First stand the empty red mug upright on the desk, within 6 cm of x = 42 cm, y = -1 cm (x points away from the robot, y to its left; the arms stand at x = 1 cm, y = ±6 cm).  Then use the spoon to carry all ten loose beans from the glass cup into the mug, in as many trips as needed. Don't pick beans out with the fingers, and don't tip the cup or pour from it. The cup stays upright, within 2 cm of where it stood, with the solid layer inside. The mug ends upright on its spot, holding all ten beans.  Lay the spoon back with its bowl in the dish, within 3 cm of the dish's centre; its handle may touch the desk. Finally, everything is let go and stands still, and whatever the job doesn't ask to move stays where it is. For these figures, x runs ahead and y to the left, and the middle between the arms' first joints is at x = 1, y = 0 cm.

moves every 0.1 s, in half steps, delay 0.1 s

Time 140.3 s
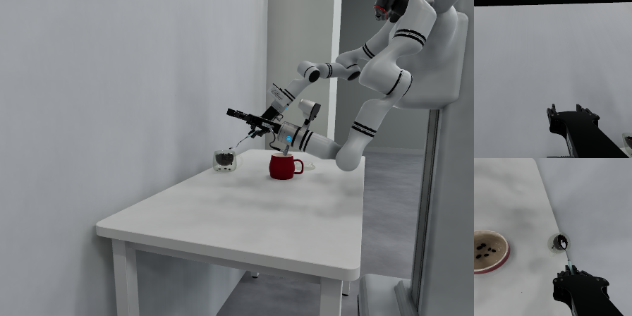C510 R515539595432574504438440550010e617469616 L497509493411470534532512594062e592488460

R514492521495468505490
R513492515495468503490
R513490515498468502490
R516488503498468502490
R516484499496468501490
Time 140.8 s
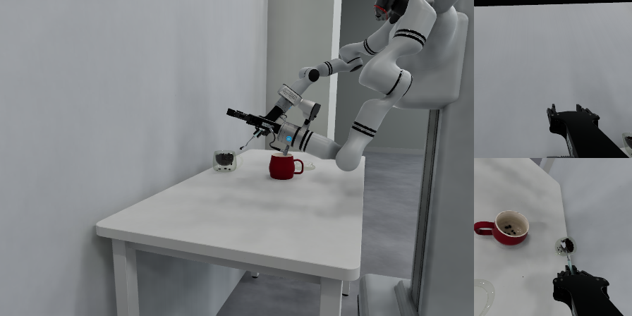C510 R520538597434572480425439526010e622461626 L497509493411470534532512594062e592488460

R525488489496468499490
R532492482494470499490
R536496475496466497490
R532498472499466496490
R523490466502466498490
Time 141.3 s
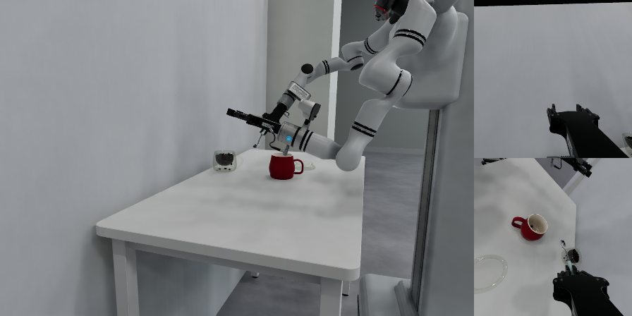C510 R527536593445573460420439499010e623459628 L497509493411470534532512594062e592488460

R518486465504466501490
R518484463508466502490
R519484459510468502490
R524486452517474506490
R533490452523480507490
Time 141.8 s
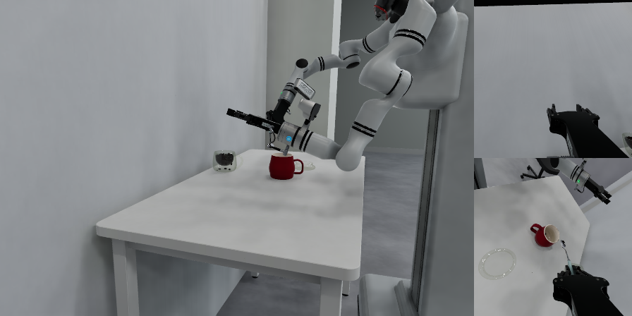C510 R532533584456576452425440474010e620457627 L497509493411470534532512594062e592488460

R532490454529486510490
R526492463534494513490
R514488462537494518490
R505488466539494520490
R501492465539492520490e468522469
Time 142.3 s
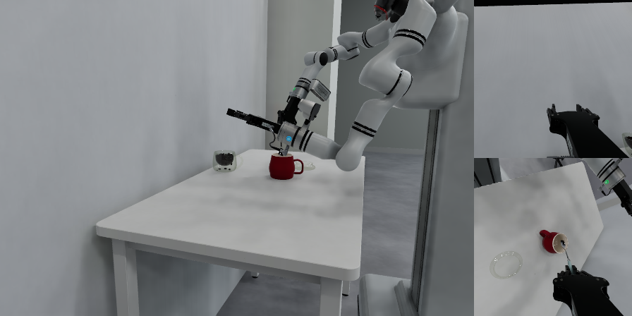C510 R540532573451583475431445453010e617450628 L497509493411470534532512594062e592488460

R504498462538492516490
R509502459536496514490
R509500459532496513490
R505498466521494508490
R504500472517496508490
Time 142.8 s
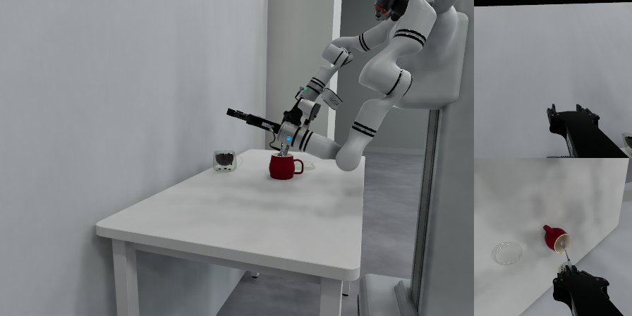C510 R542533567442582497438454436010e608456617 L497509493411470534532512594062e592488460

R505502478519498508490
R506502473517498508490
R503500476513498507490
R504502480515498507490
R504502482519498508490
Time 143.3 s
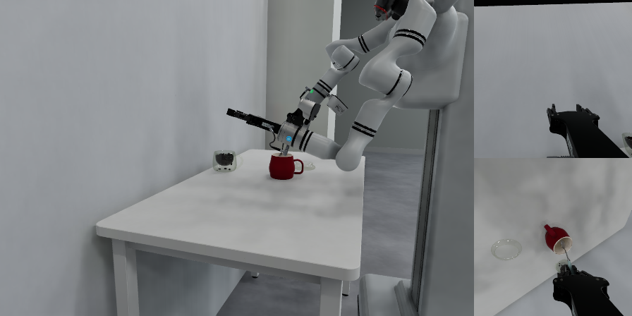C510 R543533563436576511442461429010e602461605 L497509493411470534532512594062e592488460

R504502480515498505490
R501500486511498504490
R499498494509500504490
R501498496
R501500494
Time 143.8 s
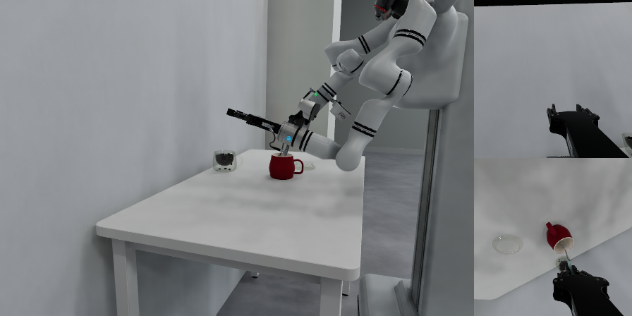C510 R543533561433572518443466425010e600463598 L497509493411470534532512594062e592488460

hold
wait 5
R499484504502496498490
R499470506505492497490
R488452510507484495490
R481444512509478494490
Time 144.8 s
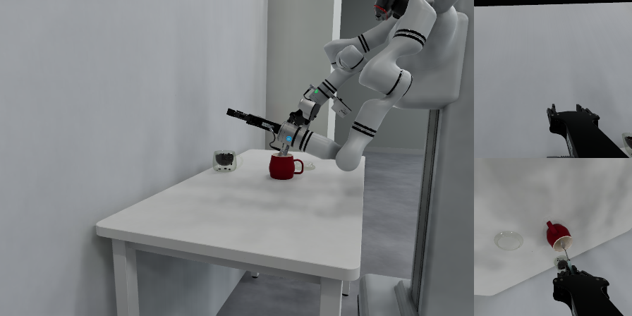C510 R543530561434574516447470421010e599460599 L497509493411470534532512594062e592488460

R459444518511474494490
R447450520514470493490
R434464523516472493490
R428480522515474495490
R448488514509484498490e502480511
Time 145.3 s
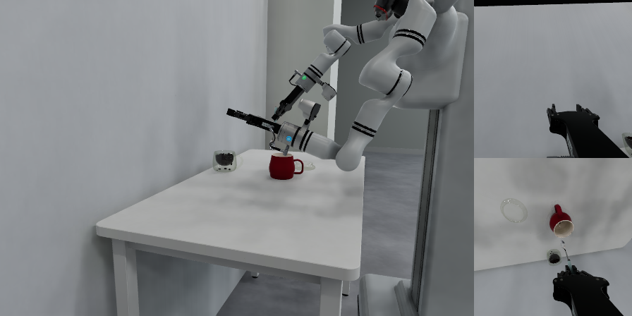C510 R530519565437577508471487405010e596445606 L497509493411470534532512594062e592488460

R449494510509482498490
R439502510513474495490
R453498511509484498490
R454498507509482498490
R443506509515470495490
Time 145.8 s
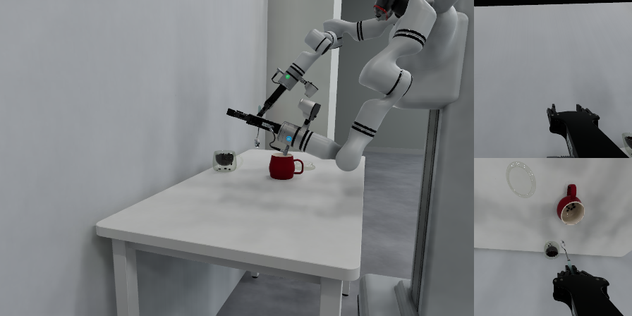C510 R517520567438579505490498401010e595440606 L497509493411470534532512594062e592488460

R457500509508484500490
R458502504508484500490
R446508505517472497490
R434504511516470499490
R438510503516470501490
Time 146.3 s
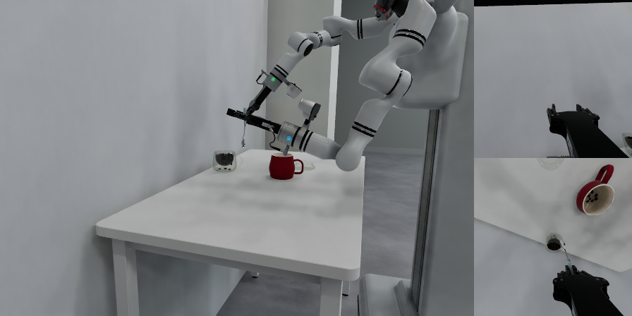C510 R503521572439579502514513402010e593440601 L497509493411470534532512594062e592488460

R443516507516472501490
R451524502516472501490
R462528504510478502490
R474534505508480502490
R487534516504488501490
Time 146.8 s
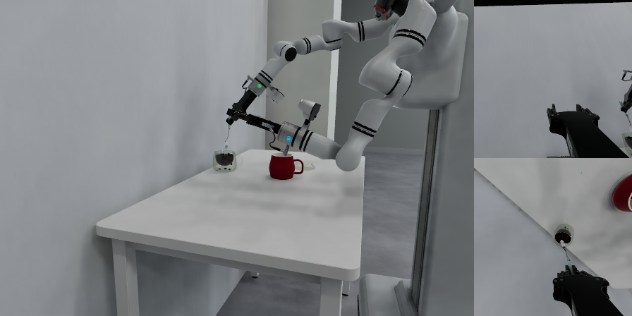C510 R490526576437578499538529412010e591445593 L497509493411470534532512594062e592488460

R496534520500496500490
R499522522
R503514523500500502490
R502506521
R500502520
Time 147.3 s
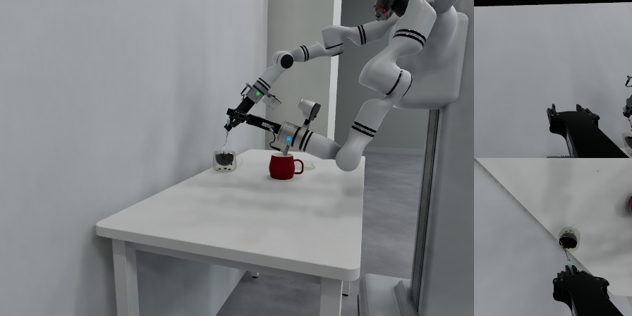C510 R490531581436577498540530413010e592449592 L497509493411470534532512594062e592488460

R502498509
R506496501498502498490
R513500497
R516500493
R515504499498502500490
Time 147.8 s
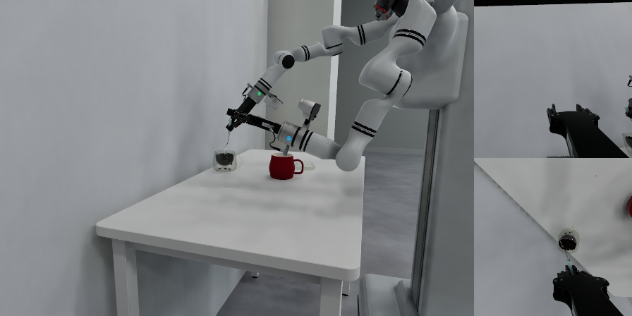C510 R493531580437578498539529413010e593449595 L497509493411470534532512594062e592488460

R510504510494508499490
R505504513488514500490
R501504515484518499490
R498500518480524498490
R500500518476528499490
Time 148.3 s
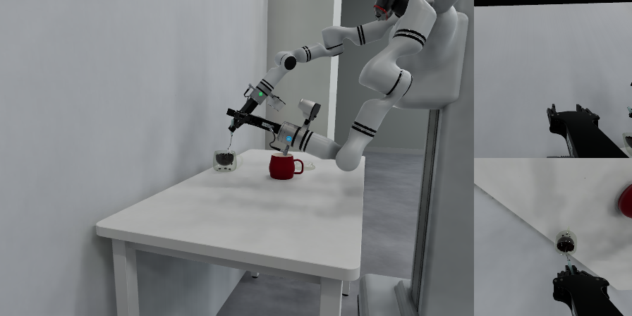C510 R493532583438578497526518405010e594449598 L497509493411470534532512594062e592488460

R501500516476528499490
R500498518476526499490
R501498516474528499490
R502500519474528499490
R503502517476528499490
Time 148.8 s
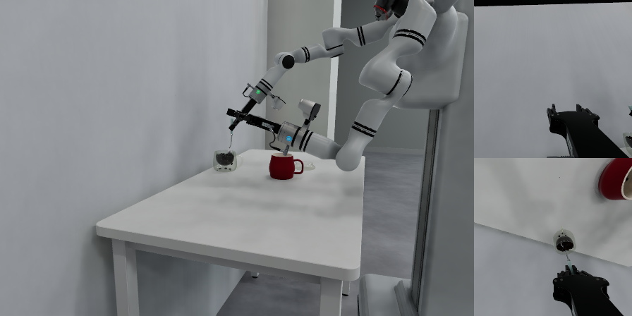C510 R493531587437578495502495400010e595450600 L497509493411470534532512594062e592488460

R503502517476530499490
R503502515478528499490
R503504513478528497490
R503504513478528497490
R503506513478528497490
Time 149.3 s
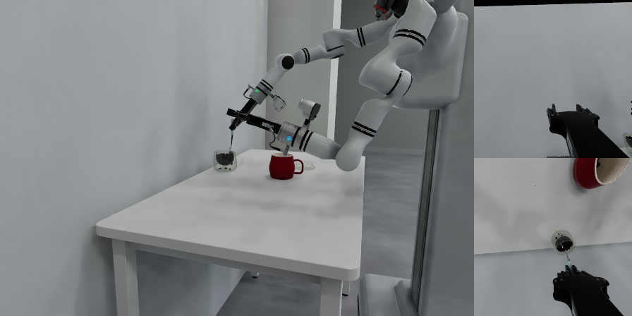C510 R494532590437578496474474407010e596451602 L497509493411470534532512594062e592488460

R506508511478528497490
R506508511476530497490
R508508510478528497490
R508510510478530497490
R509510508480530498490
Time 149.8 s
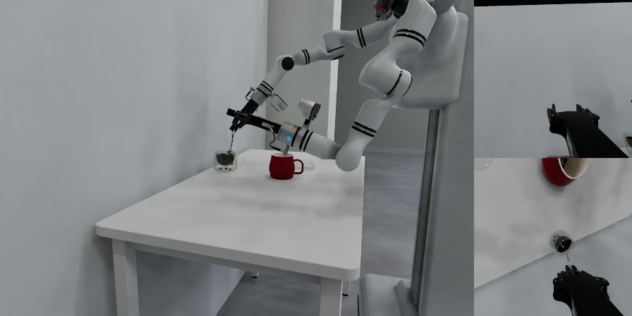C510 R495534593438578497450457425010e597452603 L497509493411470534532512594062e592488460

R511510506482530498490
R512508502484530497490
R512506502486530497490
R511506496490530498490
R510504492490530498490e497508487
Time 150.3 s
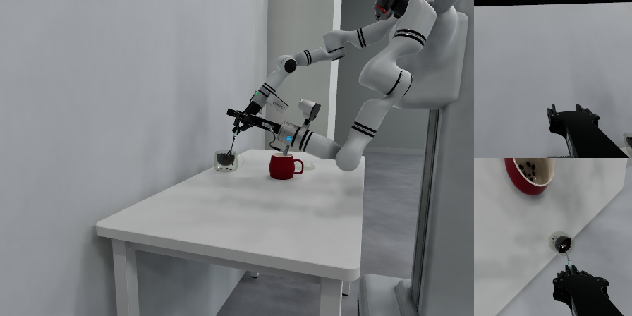C510 R498536594439579504429448453010e597452602 L497509493411470534532512594062e592488460

R509504488492530498490e496510481
R511508486494534499490
R512506480496532501490
R513504476497530504490
R514506481497530504490
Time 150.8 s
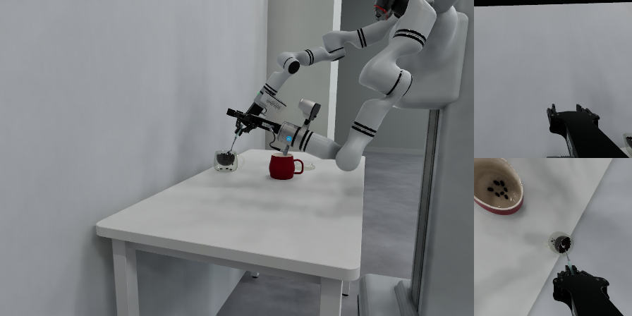C510 R501537592442579518419445482010e595453597 L497509493411470534532512594062e592488460

R512506480497530505490
R509504486497526505490
R508502489499520504490
R504494501499514504490
R501488506500506502490
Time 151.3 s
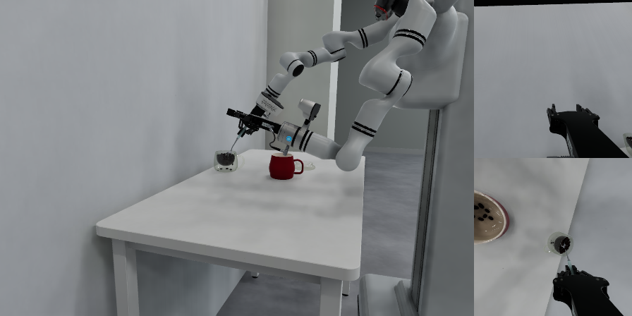C510 R503537589444577529420441502010e594454592 L497509493411470534532512594062e592488460

R498482520500496502490
R498478530498490502490
R502482537498486502490
R503488535497486504490
R503492527497488504490
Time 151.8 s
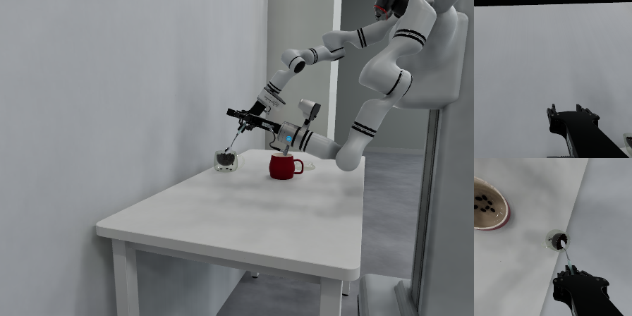C510 R503533594440577522421439495010e596453600 L497509493411470534532512594062e592488460

R503494525498490502490
R501496513500494500490
R501496513500490502490
R500494510497482504490
R502494521497486504490
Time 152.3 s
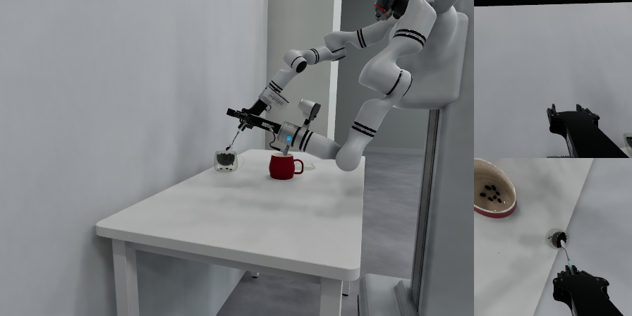C510 R503532597436576513423438486010e600452608 L497509493411470534532512594062e592488460

R501494516498490502490
R500496502498490502490
R500498502498494502490
hold
hold
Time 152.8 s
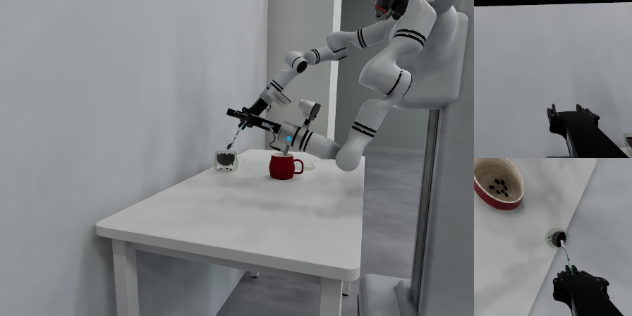C510 R503531598435575508425437481010e603452613 L497509493411470534532512594062e592488460

hold
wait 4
Re509528496
Re516548491
R507510497
R504508499
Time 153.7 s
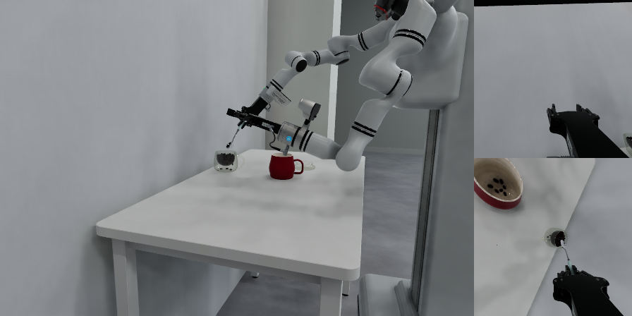C510 R503531598434575508425436482010e604456613 L497509493411470534532512594062e592488460

R501502504
R499498506
R503502505
hold
hold
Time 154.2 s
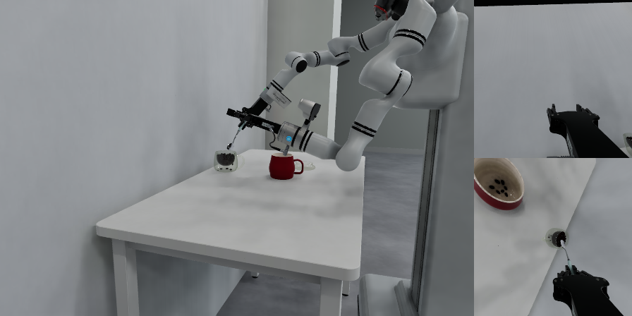C510 R503531599435575508425437482010e605457613 L497509493411470534532512594062e592488460

hold
hold
hold
R495502505500496500490
R492506511500492500490
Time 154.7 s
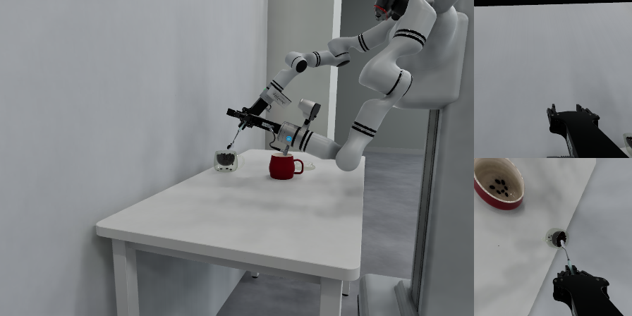C510 R503531598435575507425437480010e605457613 L497509493411470534532512594062e592488460

R482510517498486502490
R476512519497478504490
R471514521495478505490
R468514516493478505490
R474512505493486505490
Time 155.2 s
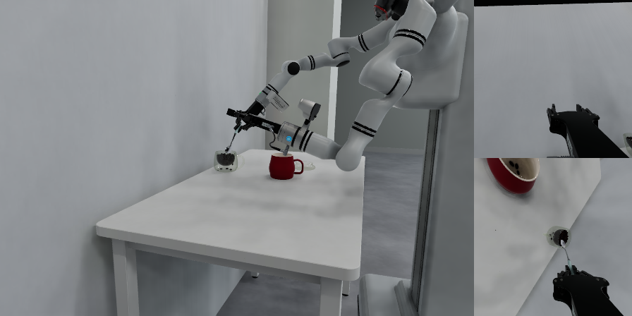C510 R497535604433574493433436463010e604458611 L497509493411470534532512594062e592488460

R480512496495494505490
R486510499499500506490
R489504504501506506490
R492500509503506505490
R493502513505504503490
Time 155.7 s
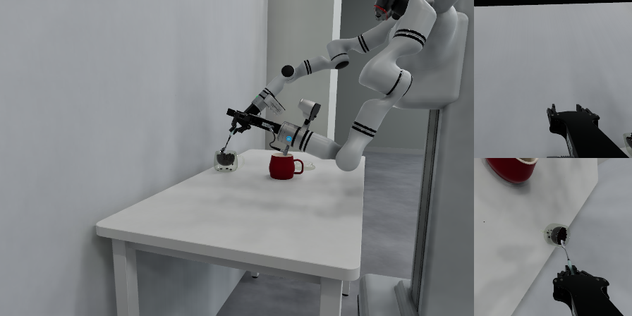C510 R494537605430571493436432464010e602460606 L497509493411470534532512594062e592488460

R494500507
R496500501
R498498489500498500490
R500498480496496497490
R505502477496494497490
